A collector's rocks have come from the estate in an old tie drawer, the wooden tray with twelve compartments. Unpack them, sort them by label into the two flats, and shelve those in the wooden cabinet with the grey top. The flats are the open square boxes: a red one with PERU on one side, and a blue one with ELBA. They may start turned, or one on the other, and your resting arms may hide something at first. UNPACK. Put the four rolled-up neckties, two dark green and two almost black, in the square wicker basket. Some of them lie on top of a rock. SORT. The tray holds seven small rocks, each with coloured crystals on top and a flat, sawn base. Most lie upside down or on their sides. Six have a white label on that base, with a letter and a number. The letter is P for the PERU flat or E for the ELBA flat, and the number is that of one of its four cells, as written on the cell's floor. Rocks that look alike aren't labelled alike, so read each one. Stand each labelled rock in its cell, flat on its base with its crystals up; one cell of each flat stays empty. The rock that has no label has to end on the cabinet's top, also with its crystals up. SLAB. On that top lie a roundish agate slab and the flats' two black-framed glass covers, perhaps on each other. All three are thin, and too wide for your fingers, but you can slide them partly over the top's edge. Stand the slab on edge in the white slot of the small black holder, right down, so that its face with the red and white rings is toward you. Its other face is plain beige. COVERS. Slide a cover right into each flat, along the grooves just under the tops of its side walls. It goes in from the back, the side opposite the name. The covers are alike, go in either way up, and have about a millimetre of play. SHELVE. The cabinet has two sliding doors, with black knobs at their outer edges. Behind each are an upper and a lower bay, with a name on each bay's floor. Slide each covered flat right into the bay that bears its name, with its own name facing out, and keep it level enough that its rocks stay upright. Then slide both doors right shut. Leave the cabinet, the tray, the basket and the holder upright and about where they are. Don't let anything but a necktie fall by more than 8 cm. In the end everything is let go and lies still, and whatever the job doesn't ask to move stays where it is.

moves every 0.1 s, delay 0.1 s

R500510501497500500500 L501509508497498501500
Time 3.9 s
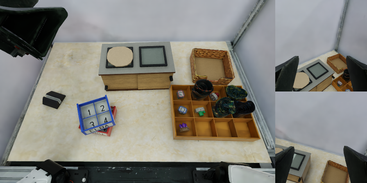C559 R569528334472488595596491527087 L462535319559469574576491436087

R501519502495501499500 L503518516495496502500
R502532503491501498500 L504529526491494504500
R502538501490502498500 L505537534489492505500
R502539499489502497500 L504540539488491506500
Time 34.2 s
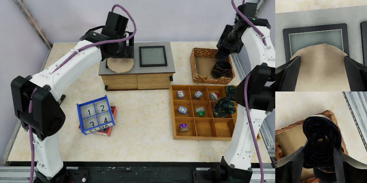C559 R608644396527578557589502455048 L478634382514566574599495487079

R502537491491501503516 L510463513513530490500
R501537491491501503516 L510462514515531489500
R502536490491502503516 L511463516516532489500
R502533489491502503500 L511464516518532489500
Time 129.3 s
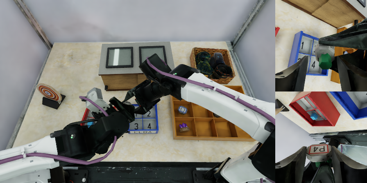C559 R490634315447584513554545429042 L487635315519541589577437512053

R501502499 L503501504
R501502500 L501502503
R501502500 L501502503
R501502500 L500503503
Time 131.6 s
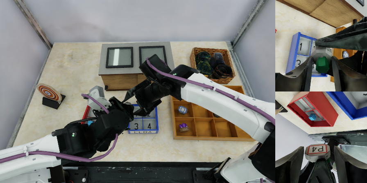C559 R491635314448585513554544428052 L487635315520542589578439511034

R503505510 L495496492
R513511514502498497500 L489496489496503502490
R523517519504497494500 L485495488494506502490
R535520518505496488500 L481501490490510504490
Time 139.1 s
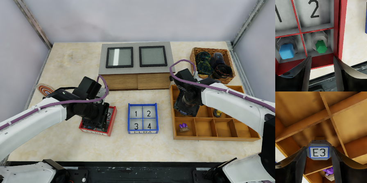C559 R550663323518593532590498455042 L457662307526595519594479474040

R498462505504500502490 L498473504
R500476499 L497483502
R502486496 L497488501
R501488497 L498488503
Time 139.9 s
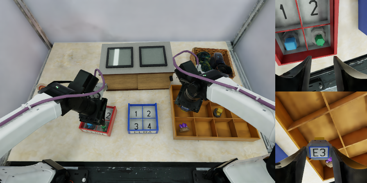C559 R550654324516593534590501455042 L457656308526594520594479474040

R499494502 L500496502
hold
hold
hold
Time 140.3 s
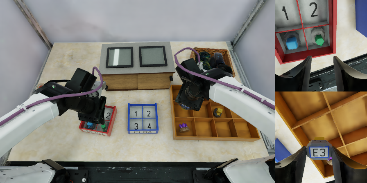C559 R550653324516592535589502455042 L457655308527594521594479474040

hold
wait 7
R499498500499501503490 L506496501501501497500
R497495498499501506490 L511492501503502493500
R491489496497502514490 L522485503505504486514
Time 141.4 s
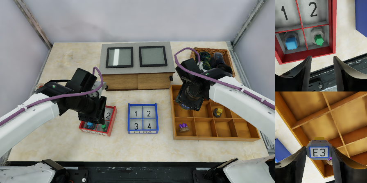C559 R549653324515592535589502455042 L457655308528594520594477473040

R487482493496503521490 L532477505508506479514
R484475491496504527490 L539472506510508474510
R480471489496504530490 L542469505511509472500
R477470488495503532490 L543470504510509472500
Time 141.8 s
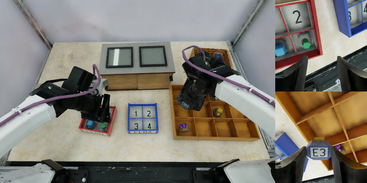C559 R548648323500595532585517450042 L466648310547585524586462467053

R475471487494502532490 L544472502509509472500
R474471486494501533490 L544474500508509471500
R474470486494501533490 L544475499508509471500
R474467486495501534490 L545473498508509470500
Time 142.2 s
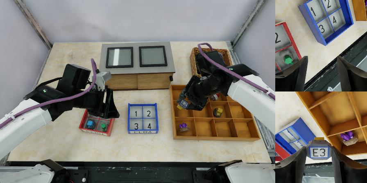C559 R544642321476593529575536445042 L477641312568568527572446457053

R474467485495501534490 L547470499509510470500
R474467484495501535490 L547468499509510469500
R473469483494501535490 L546466499509510469500
R474471482493501535490 L545466499509510469500
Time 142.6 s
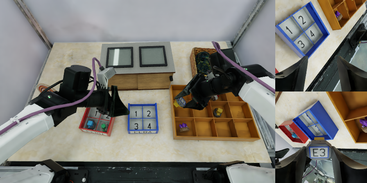C559 R540634319453584528560554441042 L489634313585546526552433447053

R474471483493501535490 L544466499509510469500
R474468486495501536490 L544467499509510469500
R475465487496501536490 L543465498510510469500
R475463488497501537490 L542462498510510469500
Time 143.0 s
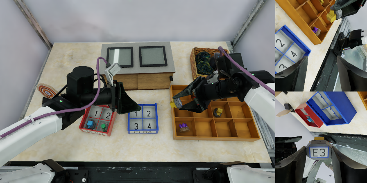C559 R535629316434570526541563434042 L501627315595521521530427439053

R476462489497501537490 L540459497511510468500
R479465490498501533490 L530464495510508473500
R483468492499500529490 L520470493508506479500
R487471494500499524490 L511475490506505484500
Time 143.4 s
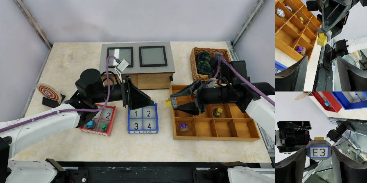C559 R530623313419552528521569430042 L512620316599497515508427432053

R489475494500498521490 L508480490505504488500
R491478494500498518490 L507487490503503491500
R492480492500497517490 L506493491501502494500
R492481491501497517490 L504495491500502495500
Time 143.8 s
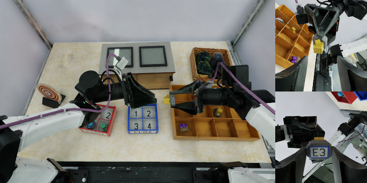C559 R529619314414542530509570429042 L514615316599488512501430429053

R492482491501496516490 L502497492499501497500
R493485491502496513490 L502499493
R495487492502495510490 L502500493
R496489492503495507490 L502500493
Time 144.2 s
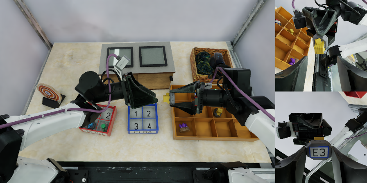C559 R528616314412535532501570428042 L515614315598486512499430429053

R496492490502494506490 L501500494
R497493490502494505490 L500501496
R497493490502494505490 L499502498
R497494491502494505490
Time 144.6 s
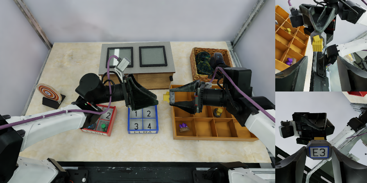C559 R528615313411533531501570429042 L515615314598486511497429430053

R498496492502496504490
R498498495501497502490
R499499497
hold
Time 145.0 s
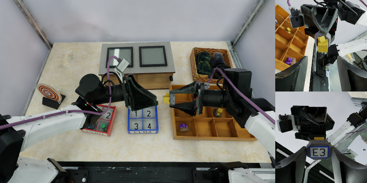C559 R527615312409530528501571429042 L515615314598486511497429430053

hold
hold
hold
L507498501
L514497502500498499500
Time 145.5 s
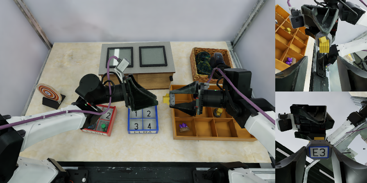C559 R527615311409529528501571429042 L515615314598486511498429430053

L524496502
L531495504501497499500
L531495508502497499500
L526494509502497499500
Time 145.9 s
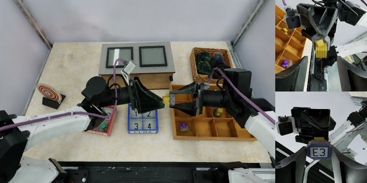C559 R527615311409530528502571430042 L523615311598485511497428431053

L518495510502498500500
L514496510503498500500
R500500502 L510497509
L508498508
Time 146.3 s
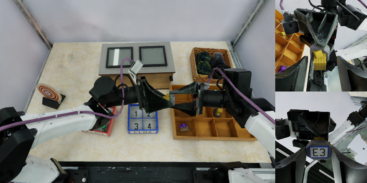C559 R527614311409530528502571430042 L526614312598484512497428430053

L506498507
L505498507
L505498507
L505498506
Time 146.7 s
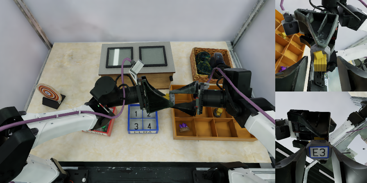C559 R527615312409530528502571429042 L526614312598484512497429430053

L504498505
L502500503
L501501502500500501470
L501501501499500501470
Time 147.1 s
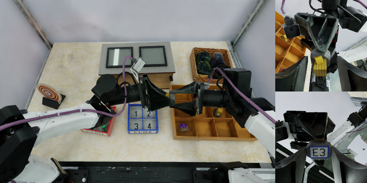C559 R527615312409530528502571429042 L527613313598484512498430429045

L500501500499500500479
L500499499500501500491
L500499499500501500491
L500499499500501500491
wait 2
R500499500500500501514
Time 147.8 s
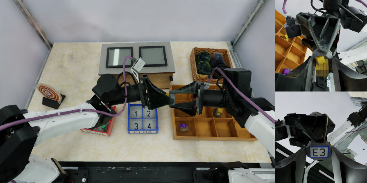C559 R527615312409530528502571429042 L527614314598485513499430429034

R500499500500500501511
R500499500500500501509
hold
hold
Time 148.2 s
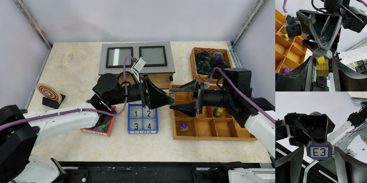C559 R527614312409530528502571430052 L528614314598486513499429429034

hold
R500501498
R500502497498499500500 L499499499
R506502496 L494500498
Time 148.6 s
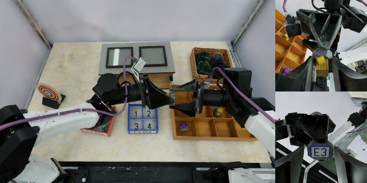C559 R527614312409530529501571430052 L528614314598486513499429429034

R512503496497499500500 L489502498500501501490
R521505500500496497500 L482506497501503505490
R527506505505494494500 L476511497503505509490
R526511508509489490515 L474518497505507515490
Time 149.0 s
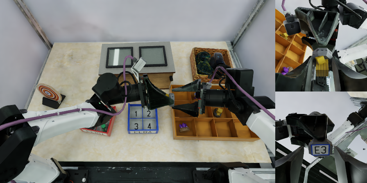C559 R532615314409532528503571430052 L526614314599487510498430428034

R522516503511484487515 L477525494506510520490
R518520498512480485511 L481531492506512524490
R518521497512479483500 L484530492506514525490
R520523496513480482500 L482529492507514526490
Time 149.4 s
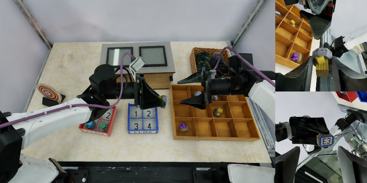C559 R537618320410540520522578441067 L521620314600505501504436424034

R522524497513480480500 L480531491506514526490
R523524497512480480500 L478534490506514527490
R523524499512480480500 L476539489504514528490
R524524499511480480500 L476544489503514529490
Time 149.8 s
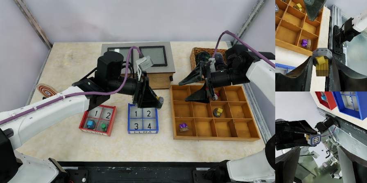C559 R542624325416553512544580460067 L518624314596527492508446416034

R524524500511480479500 L474545488502514530490
R525523500511480479488 L473543488503514530490
R525523501511480479488 L473540487504514530490
R525523501510480479491 L473538486504514530490
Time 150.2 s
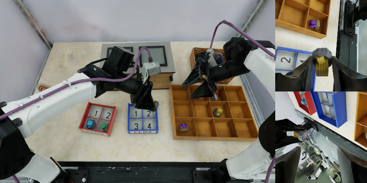C559 R548629329425566508563575480055 L513634315585550484510454412034

R524523502510480479500 L473538485504514530490
R523522502510479479500 L473536484504514530490
R523522503510479479500 L471535485504514530490
R525521504510479479500 L471533486504514530490
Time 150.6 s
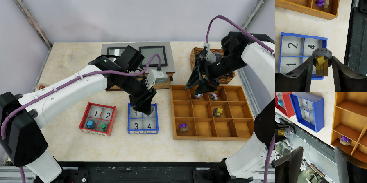C559 R554635334439579507579561504055 L508643314566572479509464407034

R526521505510480479500 L470531488504513530490
R526522506511480478500 L470531488504513530490
R526521508512479478500 L469530488504513530490
R526521511513479478500 L469528489504513530490
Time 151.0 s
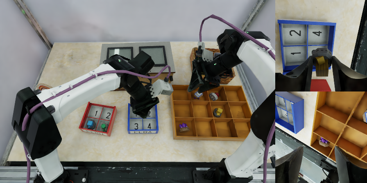C559 R558639336451587506586547521055 L504651313547585478506472404034

R527521514513479478500 L470526490504513530490
R527522514513480478500 L472520491503511526490
R526522513511481479500 L474515491502509522490
R522520507508485483500 L476509491500506516490
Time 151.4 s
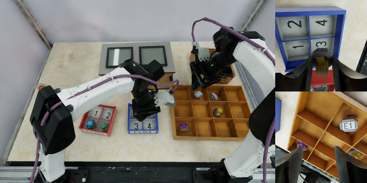C559 R563643341465593513587527542055 L501658313527594480501479402034

R520518504506487485500 L479504492499504512490
R518516503505488486500 L483501492498502509490
R516513502504489487500 L485501492497502508490
R514510501504490488500 L486500491497502507490
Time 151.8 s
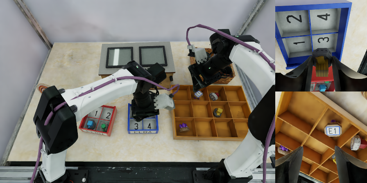C559 R567647344474595516584514552055 L499658314522596482500481402034

R513509500503492490500 L487500490497502507490
R513509498503492490500 L488501491497501506490
R513507499503492490500 L491501492497501505490
R512506498503493491500 L494501495498500503490
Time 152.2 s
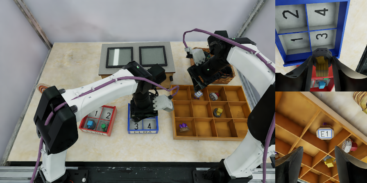C559 R569650346479596519582507557055 L496658312518596480499480402034

R510502497502494493500 L497501497
R508501495501496494500
R506499493500497495500
R506499492499498496500
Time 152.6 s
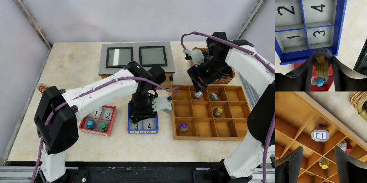C559 R570651347481596521580503560055 L495658311516596479499479402034

R505499491499498496500
R506499491499498497500
R505498492499498497500
R503496495
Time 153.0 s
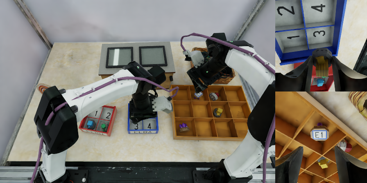C559 R570652346483597520579501561055 L495658311516596479499479402034

R502497497
R501499496
R500501496
R500501497
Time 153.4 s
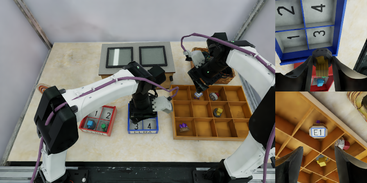C559 R571651346484597520579500562055 L495658311516596479499479402034

R499501498
hold
hold
hold
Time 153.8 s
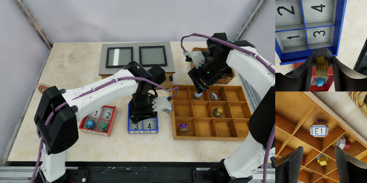C559 R571651345484597519579500562055 L495658311516596479499479402034

hold
R499505503501500501500 L503509500500500499490
R499510505502500502500 L506518500501499498490
R498520506 L506531498
R498527508503500502500 L507541495500498498490
R498529510503500502500 L506538496
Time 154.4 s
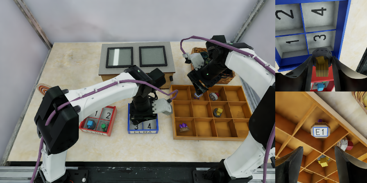C559 R571655344484597518579501562055 L495667310516596479500478402034

R498528510503500502500 L505531497500498498490
R498524511503500502500 L505519499
R499524510 L504512500500499498490
R499524509 L503507499
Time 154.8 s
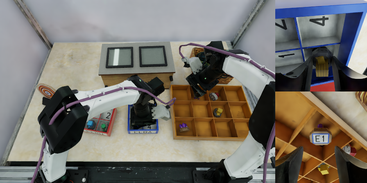C559 R571660344484597520579500562055 L496673309516596479501479402034

R499524508 L502504499
R498521506 L501503498
R499518505500500502500 L500502497
R499515505 L500502497
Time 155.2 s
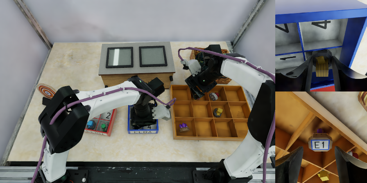C559 R571663344484597520579500562055 L496673310517596480501479402034

R499512506 L500502497
R498512505 L500502497499499500514
R498512504 L500501497499500500507
R499511504 L500501498499500500505
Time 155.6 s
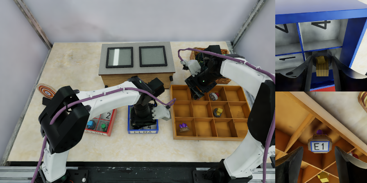C559 R571664344484597521579499562055 L496674309517596479501479402043

R499511504
R499510503
R499506502
R499502502
